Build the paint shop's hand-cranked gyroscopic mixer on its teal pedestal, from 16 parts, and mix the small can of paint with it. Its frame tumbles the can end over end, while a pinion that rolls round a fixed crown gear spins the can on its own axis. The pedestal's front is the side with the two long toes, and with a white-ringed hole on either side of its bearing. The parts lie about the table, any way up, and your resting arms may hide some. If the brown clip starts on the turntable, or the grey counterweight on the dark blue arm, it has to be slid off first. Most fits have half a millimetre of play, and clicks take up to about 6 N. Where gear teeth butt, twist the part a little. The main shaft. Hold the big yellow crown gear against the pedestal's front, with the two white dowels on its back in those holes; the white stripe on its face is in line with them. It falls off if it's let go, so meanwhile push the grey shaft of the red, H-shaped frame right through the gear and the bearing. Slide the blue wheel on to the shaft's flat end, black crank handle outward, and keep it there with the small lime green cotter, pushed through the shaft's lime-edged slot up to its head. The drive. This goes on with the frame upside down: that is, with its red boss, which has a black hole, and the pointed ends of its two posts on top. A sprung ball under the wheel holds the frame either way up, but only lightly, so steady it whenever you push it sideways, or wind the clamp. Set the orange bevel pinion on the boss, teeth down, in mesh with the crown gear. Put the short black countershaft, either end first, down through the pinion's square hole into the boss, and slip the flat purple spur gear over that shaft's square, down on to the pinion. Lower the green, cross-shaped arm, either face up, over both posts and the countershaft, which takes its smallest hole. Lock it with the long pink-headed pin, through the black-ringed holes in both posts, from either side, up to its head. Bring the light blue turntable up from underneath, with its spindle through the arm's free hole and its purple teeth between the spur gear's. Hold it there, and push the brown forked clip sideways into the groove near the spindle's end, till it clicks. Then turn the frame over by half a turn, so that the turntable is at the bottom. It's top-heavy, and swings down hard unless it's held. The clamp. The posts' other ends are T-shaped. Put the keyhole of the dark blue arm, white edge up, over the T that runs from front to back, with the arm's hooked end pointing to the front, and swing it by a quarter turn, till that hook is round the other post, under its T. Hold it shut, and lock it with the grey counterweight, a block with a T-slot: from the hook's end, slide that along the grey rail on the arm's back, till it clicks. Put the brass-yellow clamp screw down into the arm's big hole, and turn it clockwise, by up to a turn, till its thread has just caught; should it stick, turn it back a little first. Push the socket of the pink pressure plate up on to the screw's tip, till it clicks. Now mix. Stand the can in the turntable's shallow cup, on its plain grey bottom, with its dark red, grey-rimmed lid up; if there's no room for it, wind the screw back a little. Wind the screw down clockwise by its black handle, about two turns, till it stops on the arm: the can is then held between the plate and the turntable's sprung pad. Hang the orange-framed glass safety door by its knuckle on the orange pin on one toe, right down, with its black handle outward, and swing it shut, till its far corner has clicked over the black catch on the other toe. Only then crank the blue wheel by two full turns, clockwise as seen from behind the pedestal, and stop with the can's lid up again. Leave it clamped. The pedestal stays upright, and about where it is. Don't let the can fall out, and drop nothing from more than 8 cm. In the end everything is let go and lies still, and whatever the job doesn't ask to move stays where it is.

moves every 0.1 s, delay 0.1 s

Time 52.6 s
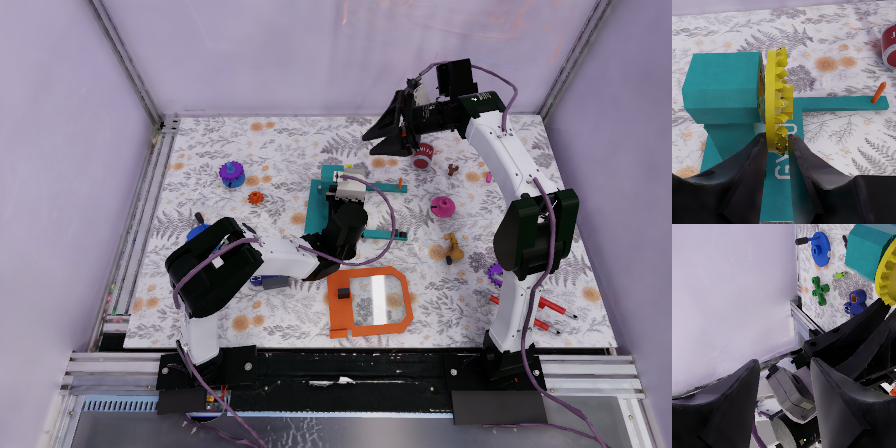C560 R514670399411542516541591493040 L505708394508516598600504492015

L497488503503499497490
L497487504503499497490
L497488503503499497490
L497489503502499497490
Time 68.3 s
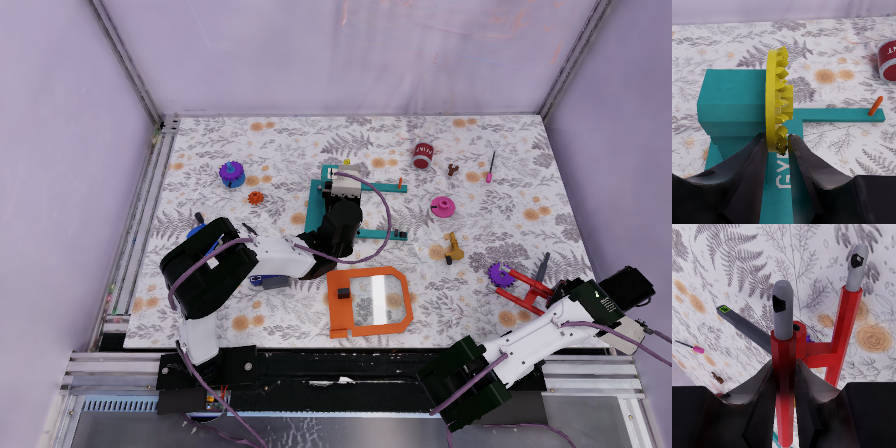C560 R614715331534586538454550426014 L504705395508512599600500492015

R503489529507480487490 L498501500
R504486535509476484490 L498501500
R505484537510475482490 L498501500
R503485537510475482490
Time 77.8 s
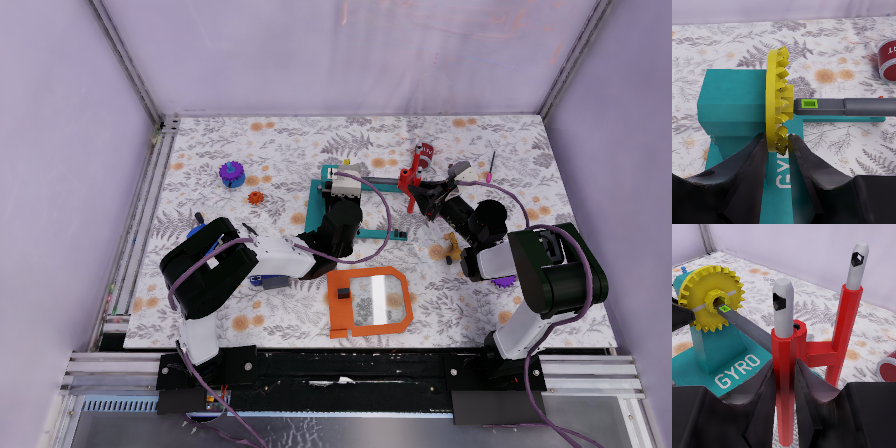C560 R541697394437490577577501564014 L504705395508512599600500492015

R494496502
R494496502
R494496501
R494496502 L498501500
R494496502 L498501500
R494496502
R495496502
R495496501
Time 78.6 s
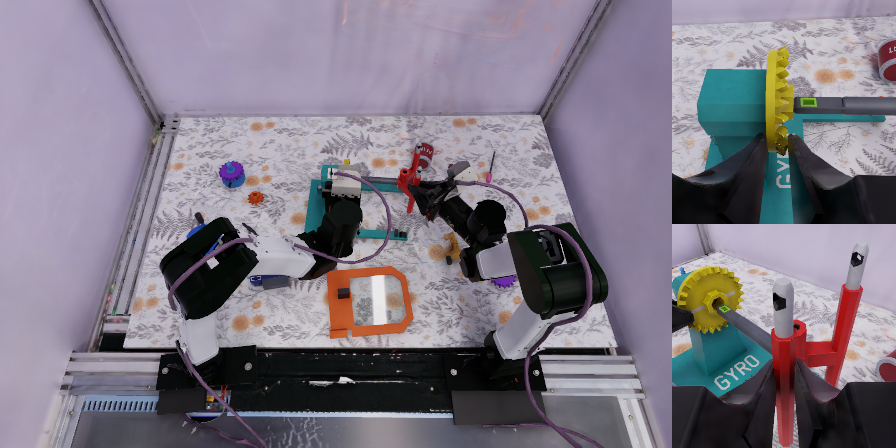C560 R541697394437490577577501563014 L503705395508512599600500492015

R495496501
R495496501
R495496501
R495496501
R495496501
R495496501
R498497501502499500490
R500498501501500500490
R503500500
R505501500500500500490
R507501500
R509501499
R509501500
R507501499
R507501499 L498501500
R507501499
R507501499
R506501499 L498501500
R506501499
R503500499
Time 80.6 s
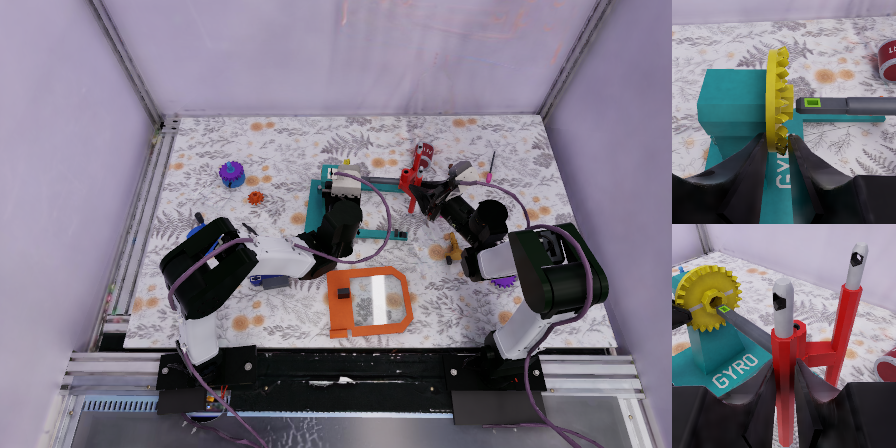C560 R542698394437490577577501563014 L503705395508512599600500492015

hold
R500498500
R500498500
R500498500
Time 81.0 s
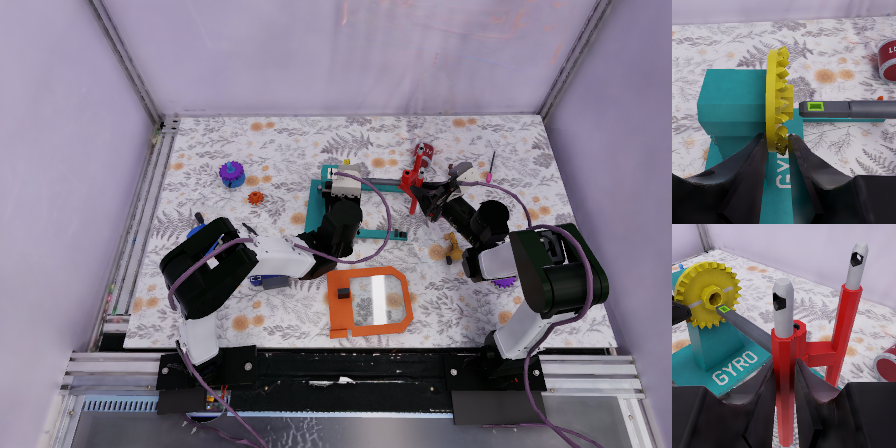C560 R542698393437490577577501564014 L503705395508512599600500492015

R500498500
R500498500
hold
hold
hold
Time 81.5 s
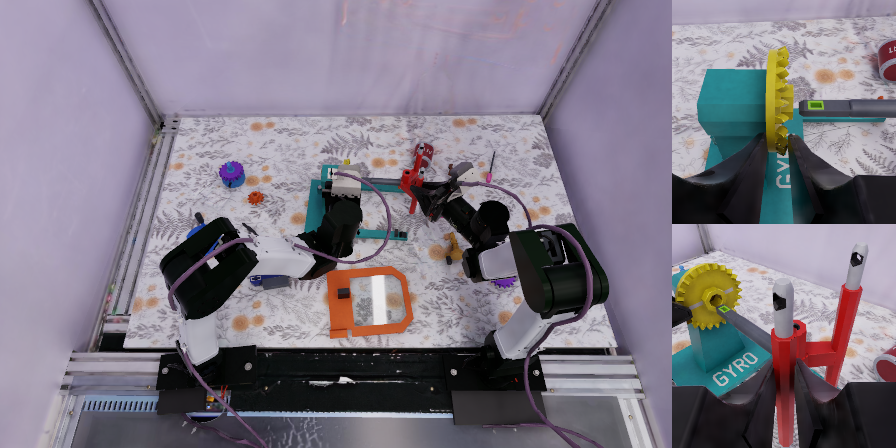C560 R542697393437489577577501564014 L503705395508512599600500492015

hold
R500499500
R500498500
R500497500501500500490
R501497501 L498501500
R501498501502500499490
R501498501
R501498501
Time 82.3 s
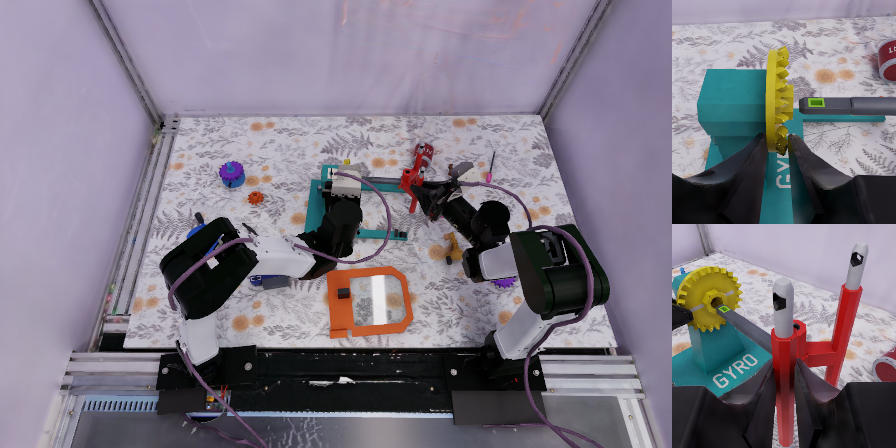C560 R542697393437489577577500564014 L503705395508512599600500492015

R501498502 L498501500
R502499502
R501499502
R501499502 L498501500
R501499502
R501499502
R501499501
hold
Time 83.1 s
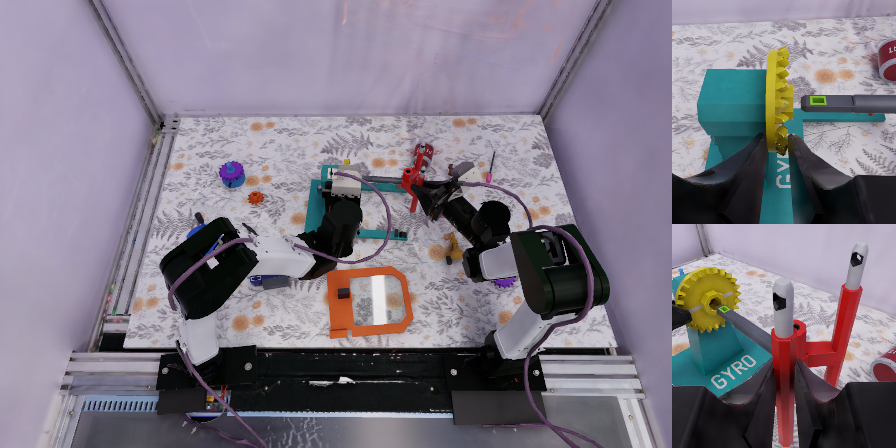C560 R543696394437489577577500563014 L503705395508512599600500492015

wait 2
L498501500
hold
R498499501
R497499500500499501490
R495499501
R494498501
R493499501
R494499502
R493499502 L498501500
R492499502 L498501500
R492499502
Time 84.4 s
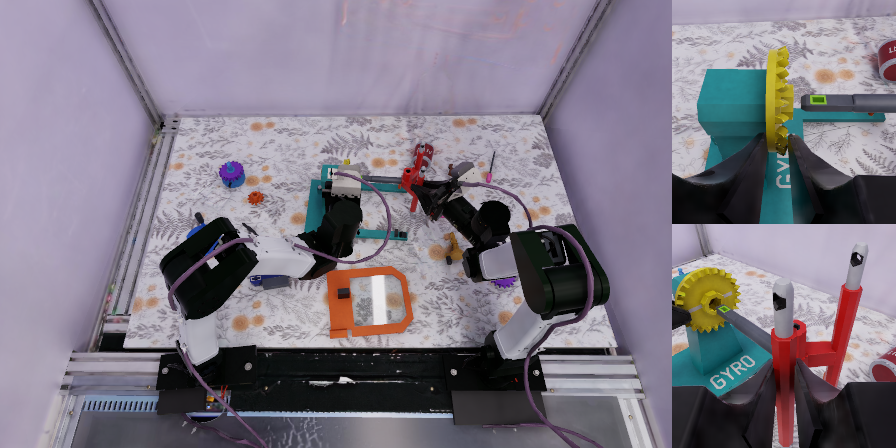C560 R542696393437488577577499564014 L503705395508512599600500492015

R492500502 L498501500
R492500503
R493500503
R493500504
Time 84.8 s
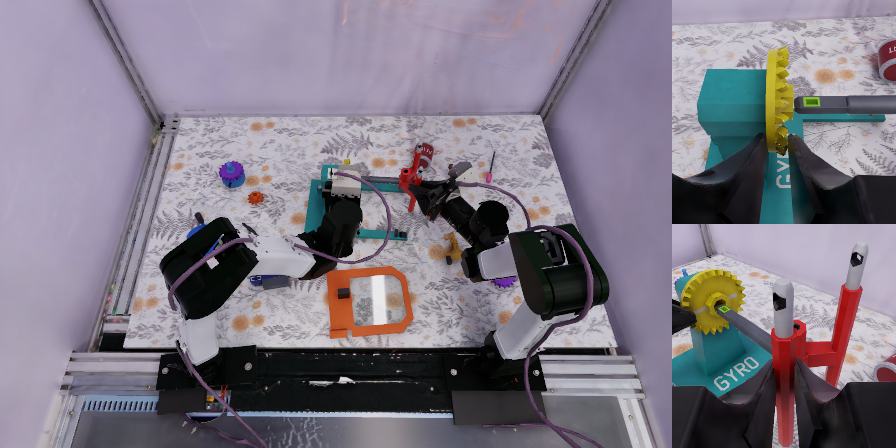C560 R541696393436488576576499564014 L503705395508512599600500492015

R494501504
R494501504
R495502503
R495502503 L498501500
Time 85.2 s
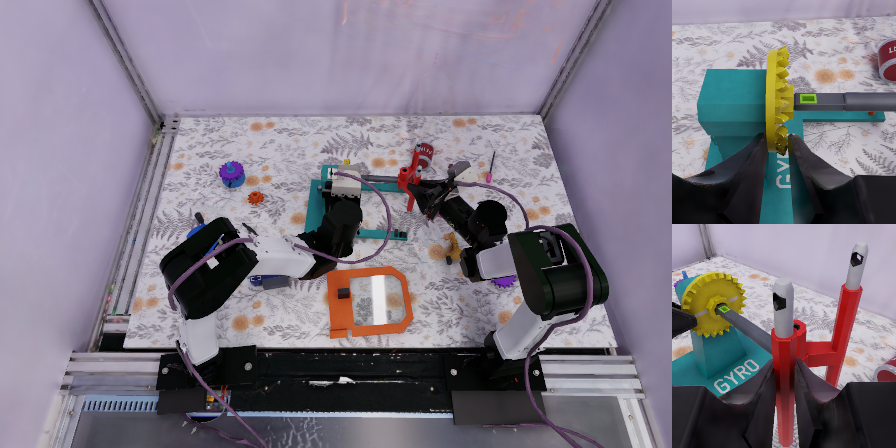C560 R541695393436487576577499564014 L503705395508512599600500492015

R495502503
R495502503
R496503502
R497503502
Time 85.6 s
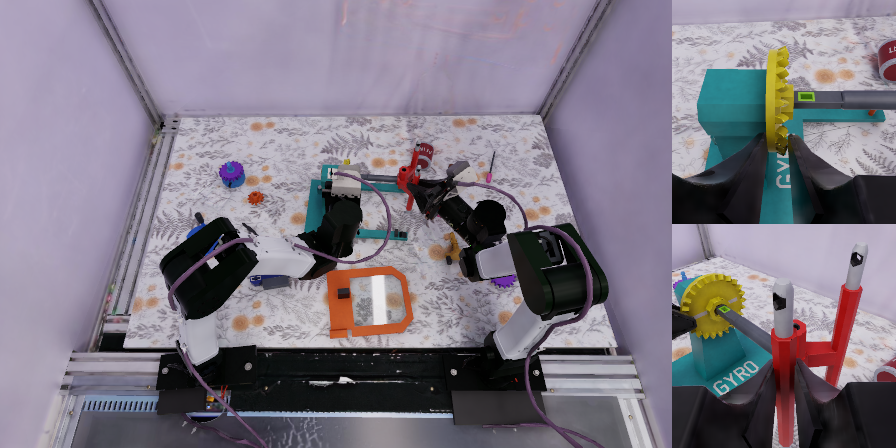C560 R540695394437487576577498564014 L503705395508512599600500492015

R498502502
R500502501
R501502500
R502502500
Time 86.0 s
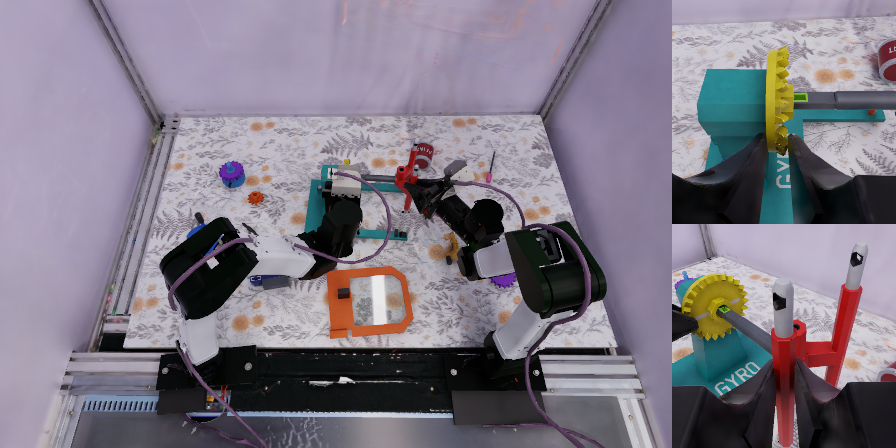C560 R539696394436487576577499564014 L503705395508512599600500492015

R502502500
R502502500
R501502500
R501502500 L498501500
R501502500
L498501500
hold
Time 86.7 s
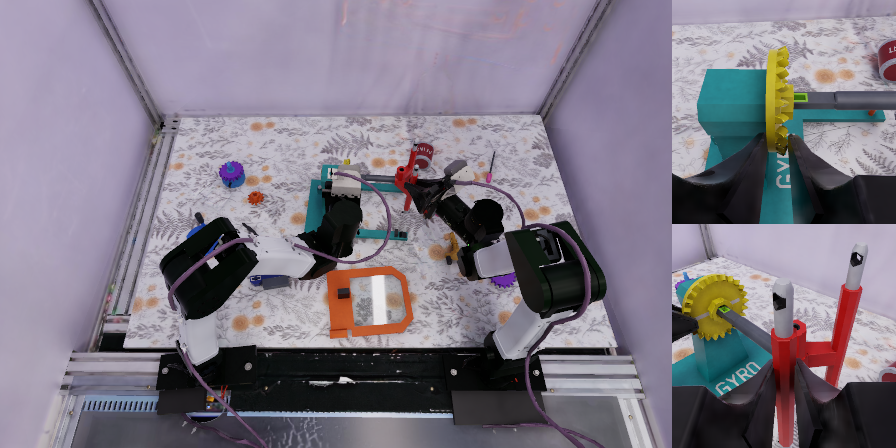C560 R539696394437488576577499564014 L503705395508512599600500492015

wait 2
R499500500 L498501500
R498500500
R496501500
R495501500
R493501500
R491500500
R488500501
R486500501
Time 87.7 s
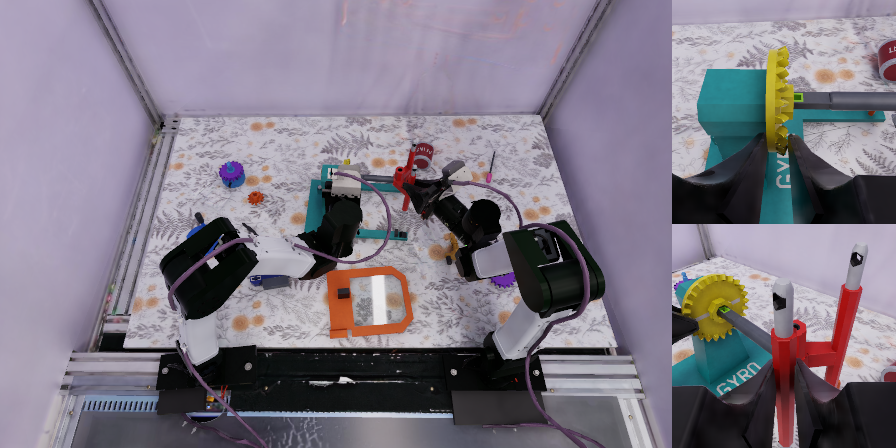C560 R537696394437488577577500563014 L503705395508512599600500492015

R485499502 L498501500
R486498502
R487498502
R489498502
